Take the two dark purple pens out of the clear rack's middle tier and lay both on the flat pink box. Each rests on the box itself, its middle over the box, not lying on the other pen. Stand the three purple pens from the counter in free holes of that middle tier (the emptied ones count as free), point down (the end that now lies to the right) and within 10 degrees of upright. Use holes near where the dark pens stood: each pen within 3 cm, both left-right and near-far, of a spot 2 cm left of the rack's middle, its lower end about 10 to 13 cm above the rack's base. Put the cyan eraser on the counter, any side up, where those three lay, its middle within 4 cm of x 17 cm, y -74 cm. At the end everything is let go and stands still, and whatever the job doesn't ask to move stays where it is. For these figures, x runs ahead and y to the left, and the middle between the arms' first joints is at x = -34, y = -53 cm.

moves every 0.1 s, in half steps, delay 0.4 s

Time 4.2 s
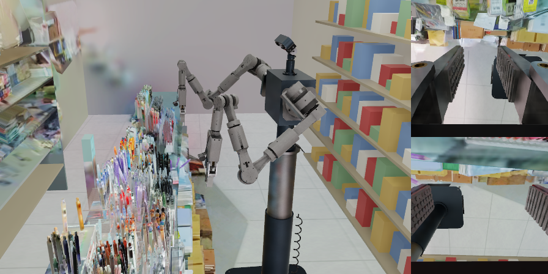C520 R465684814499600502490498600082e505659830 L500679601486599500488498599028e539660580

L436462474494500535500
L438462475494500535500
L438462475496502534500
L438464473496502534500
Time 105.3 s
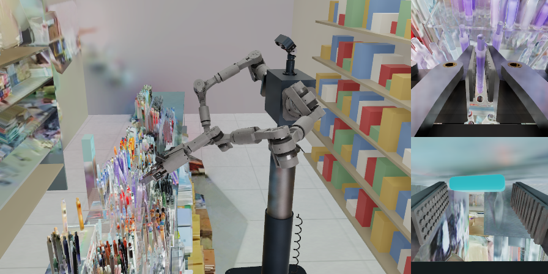C520 R432728785410538523475500403060e493632796 L438670584419557492489499599008e558609541

R500502500498500501476 L500500500499500498511
R501500502500500500484 L498498501500502500510
R500500500500500500490
R500500500500500500490
R500500500500500500490
hold
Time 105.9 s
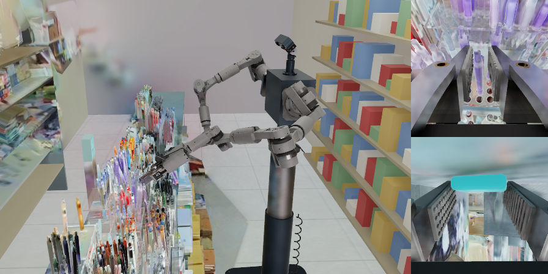C520 R432728785410537523475500403047e493632796 L438669584419557492490499599016e558609541

R510496498 L509494501
R517494495 L515488500
R521494494 L518486502
R521492494 L518484502
R521492494 L518484502
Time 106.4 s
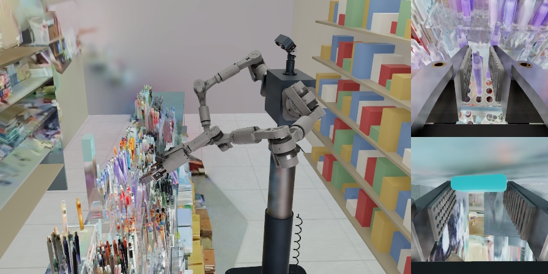C520 R432728785410537523475500403047e493632796 L438669584419558492490500600017e558608540

R519492495 L518486502
R511496496 L509492501
R518486491 L518484502e513502495
R531476486 L534474504e522494491
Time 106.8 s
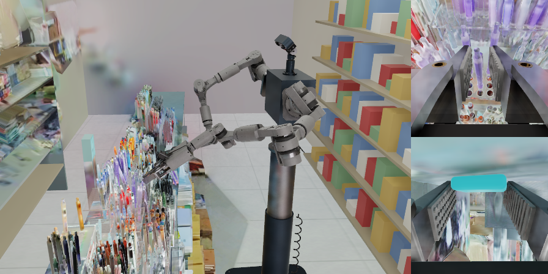C520 R436727785410537523475500403047e493632796 L442667584419558492490500600017e560606539

R535474480 L536470505
R533476480 L535472501
R519486488e500500500 L520484501
R507496495e500504506 L504496500
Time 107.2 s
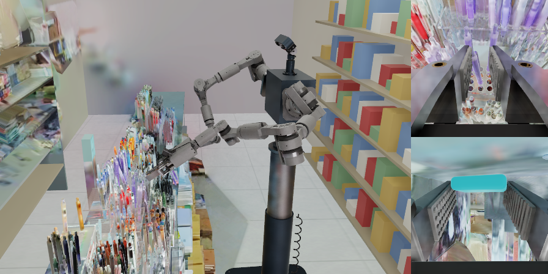C520 R440724783410537523475500403047e493631795 L446663585419558492490500600017e563605538

R500500500
hold
hold
hold
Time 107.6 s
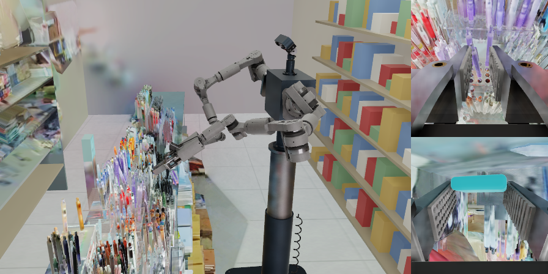C520 R446720779410538523475499403047e493630792 L451659585419558492490500600017e567602537

R503502492
R508504482
R508504477
R510504477
R511504479
R508506477
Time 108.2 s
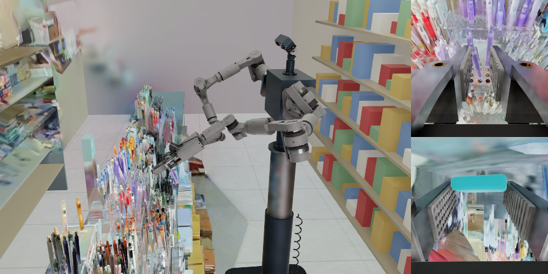C520 R446720779410537523475499403047e493630792 L451659585419558492490500600017e567602537

R508506477e508518499
R510504477e509520501
R512506480
R509506479
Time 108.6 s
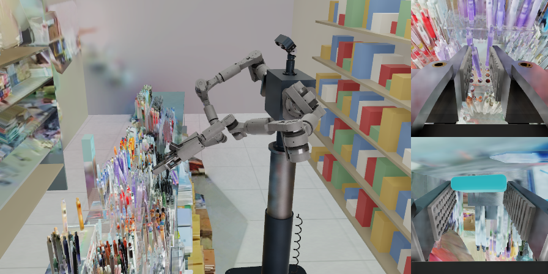C520 R448721774410537523475499403047e495632789 L451659585419558492490500600017e567602537

R508506477
R511504479
R509508479
R507512480e512524502
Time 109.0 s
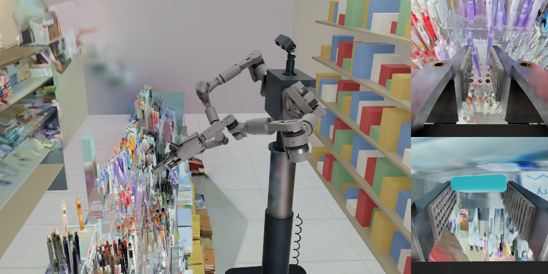C520 R450722770410538523475500403047e497635788 L451659585419558492490500600017e567602537

R504516483e511528506
R505522490
R502518493
R503514497
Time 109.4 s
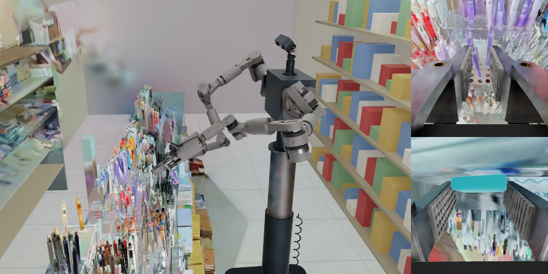C520 R452723765410537523475500403047e499637785 L451659585419558492490500600017e567602537

R502508499
Re502510510
R500500500500498500514e500508511
R501502502500500500513
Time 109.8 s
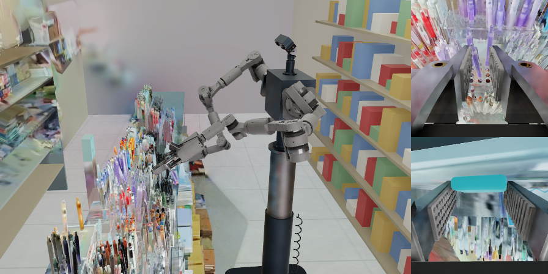C520 R452727763410537524474499403047e501642785 L451659585419558492490500600017e567602537

R500500500500500500511
hold
hold
hold
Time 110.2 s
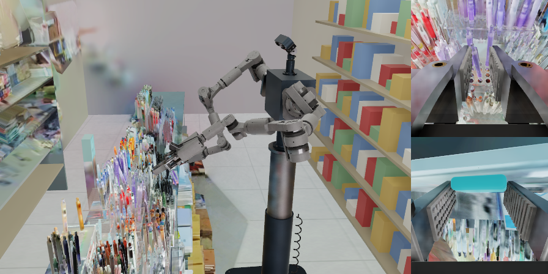C520 R453728763410538523475499403051e501643786 L451659585419558492490500600017e567602537

hold
R506482498
R512464497
R517454495497500493500
R523452493496500484500
R522448491493500477500
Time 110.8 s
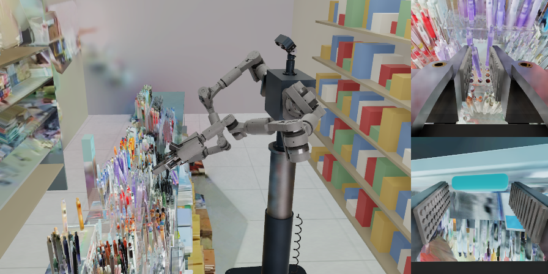C520 R453727763410538523475500403058e501642786 L451659585419558492490500600017e567602537

R522448491492500473500e462434541
R515456494494500479500e472450537
R512472497496500484500
R506486498497500493500
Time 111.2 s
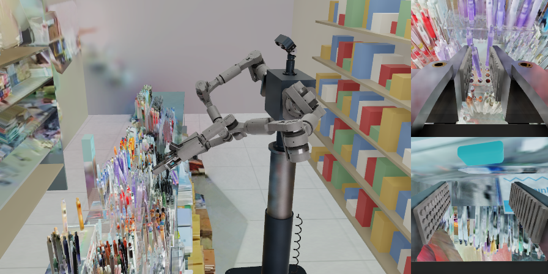C520 R458719762414546522475500403058e496634788 L451659585419558492490500600017e567602537

R500494500
hold
hold
hold
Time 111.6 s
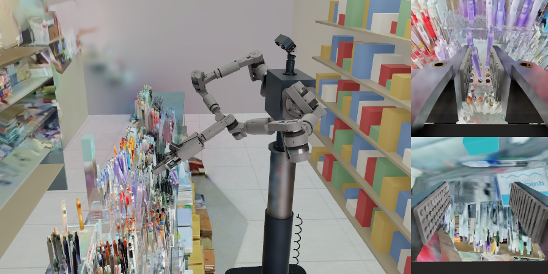C520 R461711761421558520475500403058e491624794 L451659585419558492490500600017e567602537

hold
hold
hold
hold
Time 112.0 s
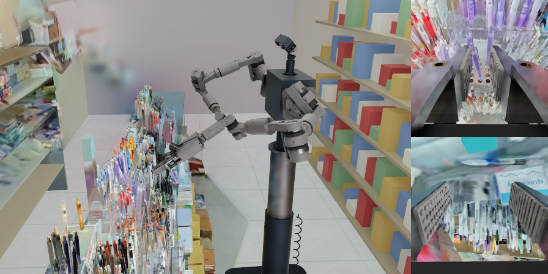C520 R461711761421558520475499403058e491624794 L451659585419558492490500600017e567602537

hold
hold
hold
hold
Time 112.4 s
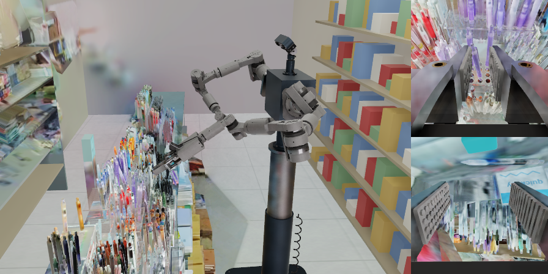C520 R461711761421558520475499403058e491624794 L451659585419558492490500600017e567602537

hold
hold
hold
hold
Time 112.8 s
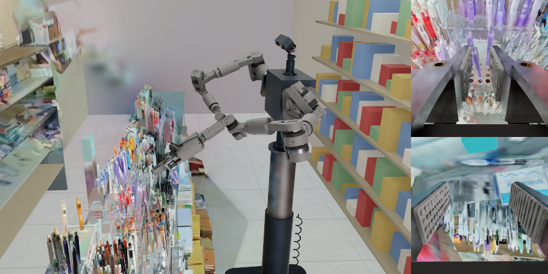C520 R461711761421558520475499403058e491624794 L451659585419558492490500600017e567602537

done
